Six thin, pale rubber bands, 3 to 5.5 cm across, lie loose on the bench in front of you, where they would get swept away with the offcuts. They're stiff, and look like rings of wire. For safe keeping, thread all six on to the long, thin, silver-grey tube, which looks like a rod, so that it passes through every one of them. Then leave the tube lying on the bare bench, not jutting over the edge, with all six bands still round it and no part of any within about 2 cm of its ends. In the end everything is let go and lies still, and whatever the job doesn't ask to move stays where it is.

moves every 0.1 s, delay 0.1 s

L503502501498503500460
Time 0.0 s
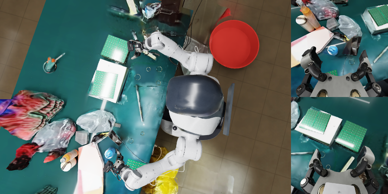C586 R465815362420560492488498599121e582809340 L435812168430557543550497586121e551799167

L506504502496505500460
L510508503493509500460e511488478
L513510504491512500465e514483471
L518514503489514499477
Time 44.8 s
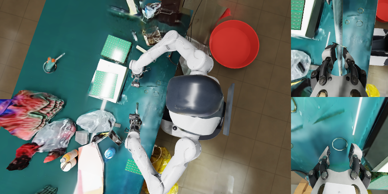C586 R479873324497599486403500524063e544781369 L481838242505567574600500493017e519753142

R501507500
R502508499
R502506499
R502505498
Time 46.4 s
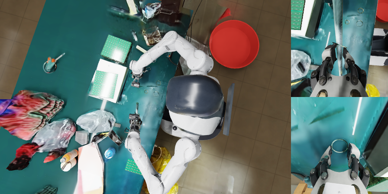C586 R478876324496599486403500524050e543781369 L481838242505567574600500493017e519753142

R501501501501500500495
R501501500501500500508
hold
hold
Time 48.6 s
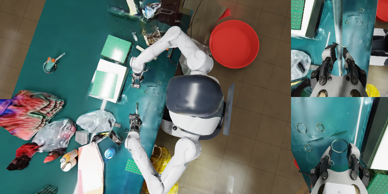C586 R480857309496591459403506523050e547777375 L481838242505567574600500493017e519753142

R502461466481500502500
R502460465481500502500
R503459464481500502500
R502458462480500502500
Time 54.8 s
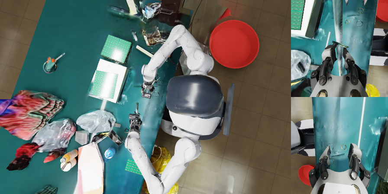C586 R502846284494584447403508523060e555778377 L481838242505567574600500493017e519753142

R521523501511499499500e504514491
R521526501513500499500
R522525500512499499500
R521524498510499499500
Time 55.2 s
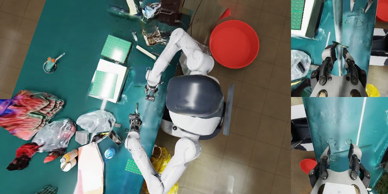C586 R509857287495593464403504524060e556783374 L481838242505567574600500493017e519753142

R517523500510500499500
R516521499509499498500
R512517498507499499500
R508511499504500500500
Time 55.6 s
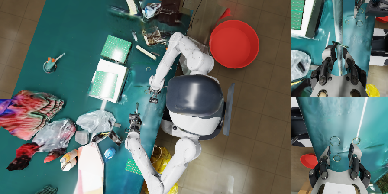C586 R516866287496597477403502524060e555788370 L481838242505567574600500493017e519753142

R507509499503500500500
R506509501504500500500
R506508500504500499500
R504506500
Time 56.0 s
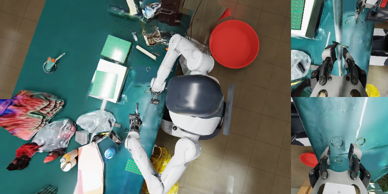C586 R519869287496598482403501524060e555790367 L481838242505567574600500493017e519753142

R503505499502500500500
R503506500503500500500
R504506500
R503505500502500500500e493498499
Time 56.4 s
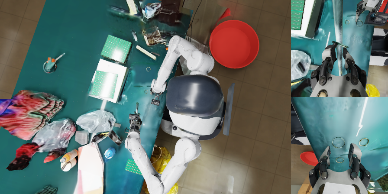C586 R520872287497599485403501524060e554791366 L481838242505567574600500493017e519753142

R502503500e493497500
hold
R498499500
hold
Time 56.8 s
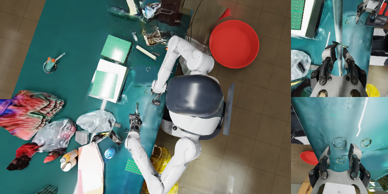C586 R521873287497599487403500524060e553791365 L481838242505567574600500493017e519753142

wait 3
R500502499
R500505498
R500507499
R501508499
R501506499
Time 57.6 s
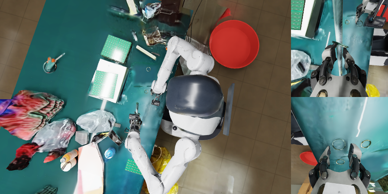C586 R520874287497599487403500524060e552791365 L481838242505567574600500493017e519753142

R502505499
R501504500
R502503500500500500495e497497501
R502502500500500500495e497497501
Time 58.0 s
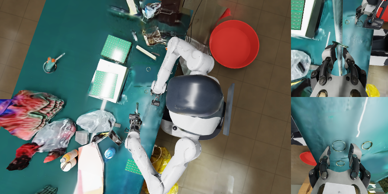C586 R520876286497599487403500524059e552791364 L481838242505567574600500493017e519753142

R500501501500500500495
R499500501500500500495
R500500502500500500495
R500500502500500500495
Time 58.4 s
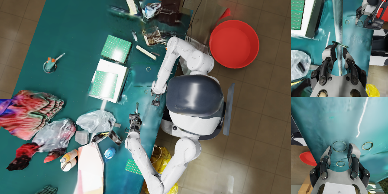C586 R521876286497599486403500524052e551791364 L481838242505567574600500493017e519753142

R500500501500500500495
R500500500500500500495
R500500500500500500495
R500500500500500500495
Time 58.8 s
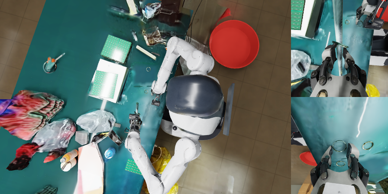C586 R521876287497599486403500524046e551791364 L481838242505567574600500493017e519753142

R500500500500500500495
R500500500500500500495
R500500500500500500495
R500500500500500500495
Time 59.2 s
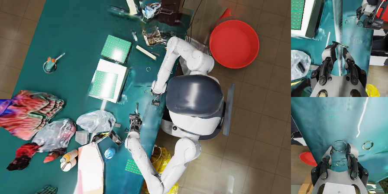C586 R521876286497599486403500524042e551791365 L481838242505567574600500493017e519753142

R500500500500500500495
R500500500500500500508
hold
hold
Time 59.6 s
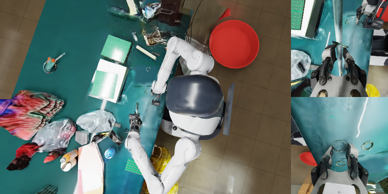C586 R521876287497599486403500524042e551791365 L481838242505567574600500493017e519753142

hold
R499490500
R498480500499500500500
R487469497492500501500
R478465497486501502500
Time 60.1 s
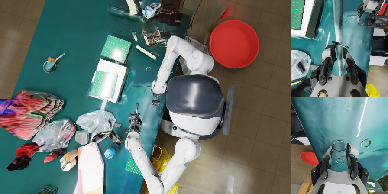C586 R520871286498599484403501523042e551789366 L481838242505567574600500493017e519753142

R470463499483501503500
R469465500482501502500
R467465500482501502500
R466464500483501502500
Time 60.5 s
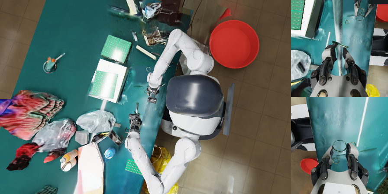C586 R510856283496591459403506522042e553782374 L481838242505567574600500493017e519753142

R466464500483501502500
R465463500482501502500
R465462500482502502500
R464461499482502502500e499499500
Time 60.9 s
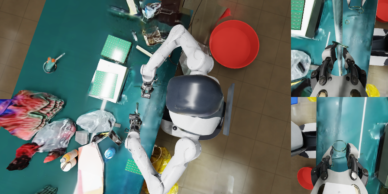C586 R498841281495577436403511520042e553777377 L481838242505567574600500493017e519753142

R465460494482501502500e495503496
R466459488482501502500
R476463477486500502500
R484466469489500501500
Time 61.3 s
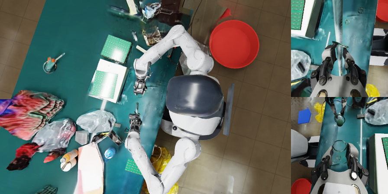C586 R484823276493557418403514518042e551778376 L481838242505567574600500493017e519753142

R493475469493500501500
R496484477496500501500
R500492487
R500497495
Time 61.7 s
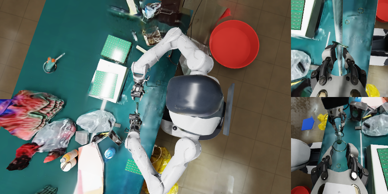C586 R482817267492551414403515517042e547779373 L481838242505567574600500493017e519753142

hold
hold
R500507490
R500514481
R502512484
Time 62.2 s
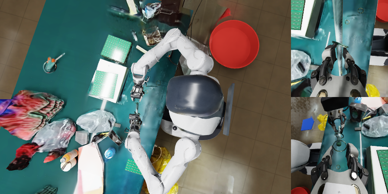C586 R482818265492551414403514517042e546780371 L481838242505567574600500493017e519753142

R502511486
R500511486
R502512485
R501509488
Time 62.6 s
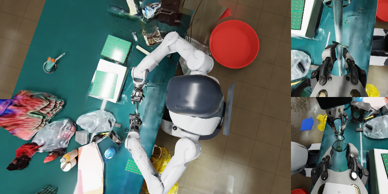C586 R482822259492551414403514517042e544784367 L481838242505567574600500493017e519753142

R500508490
R501506491
R501505493
R501505494
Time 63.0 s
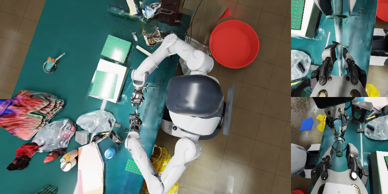C586 R482825256492550414403514517042e543786365 L481838242505567574600500493017e519753142

R501506494
R501506493
R501504495
R501502497500500500514
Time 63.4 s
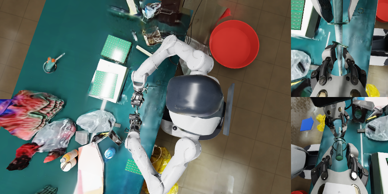C586 R482826254492550414403514517042e543787363 L481838242505567574600500493017e519753142

R501501499500500500510
R501501499500500499505
R501501499
hold
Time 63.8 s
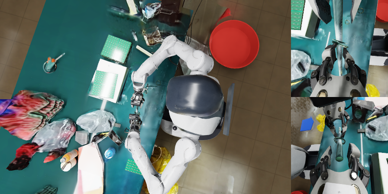C586 R482827254492550414403515517052e542787363 L481838242505567574600500493017e519753142

hold
hold
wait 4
R501498512
R502496523
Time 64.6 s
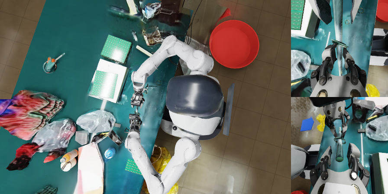C586 R482827254493550414403515517052e543786364 L481838242505567574600500493017e519753142

R503498535502501501500
R505499538503501501500
R507500539504500500500
R512507535508500500500
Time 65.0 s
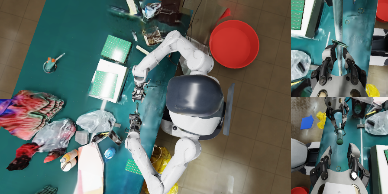C586 R484826266493552415403515517052e548783370 L481838242505567574600500493017e519753142

R517514531513501500500
R519516527513500499500
R522518524513500499500
R522520524515500499500
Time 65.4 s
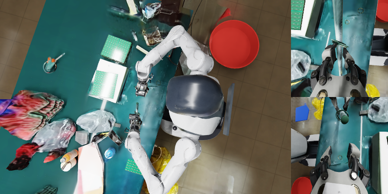C586 R490831278493565425403513520052e553778377 L481838242505567574600500493017e519753142

R522518519513499499500
R520518518512500500500
R522520520513500499500
R523521520513500499500
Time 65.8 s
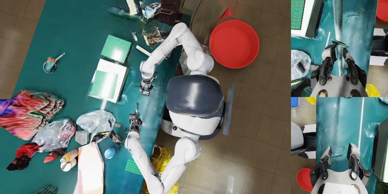C586 R499839286494579439403509522052e557775379 L481838242505567574600500493017e519753142

R521521520513500499500e512502502
R523523520513499499500e512503501
R523523519512500499500
R516515513508500499500
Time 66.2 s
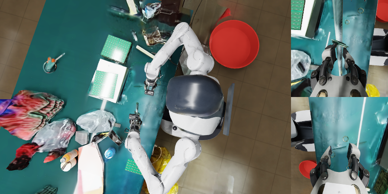C586 R507849294494589455403506523052e561776380 L481838242505567574600500493017e519753142

R516516512507500499500
R517521517509500500500
R523526519511499499500
R516517513507500499500
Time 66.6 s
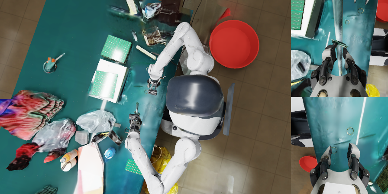C586 R513857300495594466403503524052e563776381 L481838242505567574600500493017e519753142

R515517511506500499500
R514520515508500500500
R517520514507500499500
R514516511505500499500
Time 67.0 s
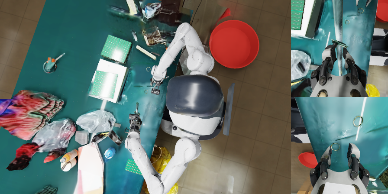C586 R519864305495597476403501524052e565777381 L481838242505567574600500493017e519753142

R509511509504500499500
R507509508504500499500
R505508506504500500500
R506507504
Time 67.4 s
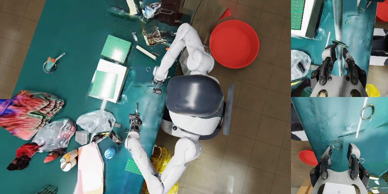C586 R523869309496598482403501524052e566777381 L481838242505567574600500493017e519753142

R505506503502500500500
R504505505
R503505504502500500500
R503505504
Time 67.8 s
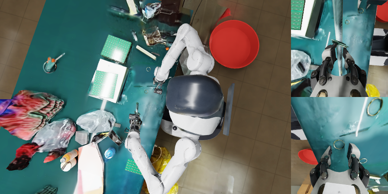C586 R525871310496599485403500524052e567778380 L481838242505567574600500493017e519753142

R503505504502500500500
R502503502
hold
hold
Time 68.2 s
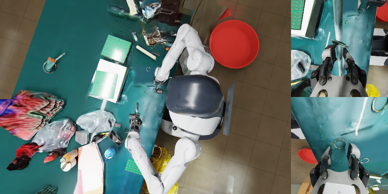C586 R526872311497599487403500524052e567778380 L481838242505567574600500493017e519753142

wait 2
R499503501
R500506501
R500507500
R501506500
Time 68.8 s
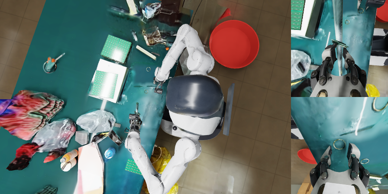C586 R526874311496599487403500525052e567779380 L481838242505567574600500493017e519753142

R500504500
R500504500
R500504499
R500502499500499500495
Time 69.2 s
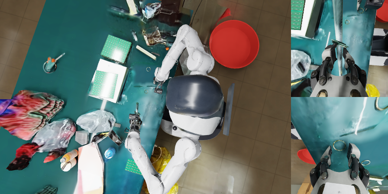C586 R526876312496599487403500525052e567779379 L481838242505567574600500493017e519753142

R500501499500499500495
R500500500500500500495
R500500500500500500495
R499500501500500500495
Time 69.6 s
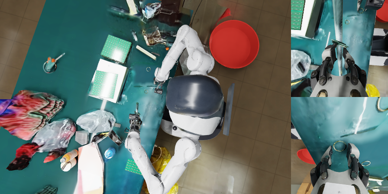C586 R526876311497599487403500524047e567780379 L481838242505567574600500493017e519753142

R499500501500500500495
R499500501500500500495
R499500501500500500495
R499500501500500501495
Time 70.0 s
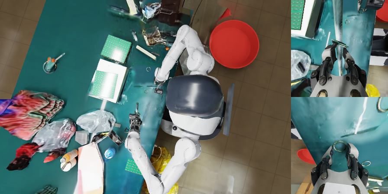C586 R526876311497599486403500524041e567780379 L481838242505567574600500493017e519753142

R498500501500500501495
R499501502500500500495
R500501502500500500495
R500501502500500500495
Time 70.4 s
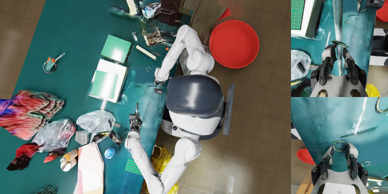C586 R526876311496599486403500523039e567780379 L481838242505567574600500493017e519753142

R500501502501501500508
hold
hold
hold
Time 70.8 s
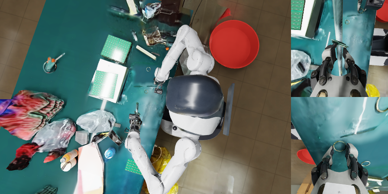C586 R526876311496599486403500524039e567779379 L481838242505567574600500493017e519753142

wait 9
R499490501499500500500
R498479500
R484468491492500501500
R473463482485500502500
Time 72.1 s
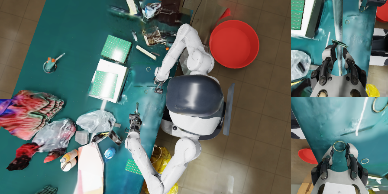C586 R526871310497599484403502524039e567778380 L481838242505567574600500493017e519753142

R464461481483500503500
R463462479482500503500
R460462478481501503500
R460461479481501502500
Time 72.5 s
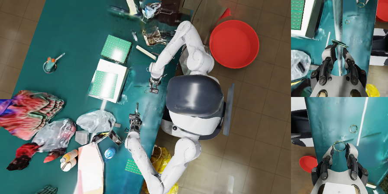C586 R512854299496589456403507522039e564774382 L481838242505567574600500493017e519753142

R459460477481501502500
R459460475481500503500e488508493
R460459474481500503500e486511490
R461459473481501502500
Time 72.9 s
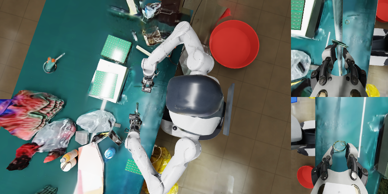C586 R499841290495576436403511520039e560775381 L481838242505567574600500493017e519753142

R463459471482501502500
R464459469482500502500
R474462464486500502500
R482466461489500502500
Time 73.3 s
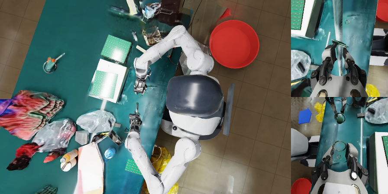C586 R486825278493558419403515518039e553779376 L481838242505567574600500493017e519753142

R493474466493499502500
R496481475496500501500
R499489487
R500494494
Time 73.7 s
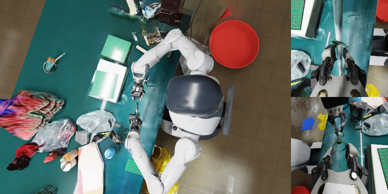C586 R482817267492551414403515518039e548782372 L481838242505567574600500493017e519753142

R500498499
R501498499
R501498499
R500498499
hold
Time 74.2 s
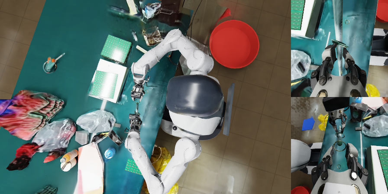C586 R482816267493551414403515517039e547782371 L481838242505567574600500493017e519753142

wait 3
R500508491
R500515484
R503514486
R502511487
R500511487
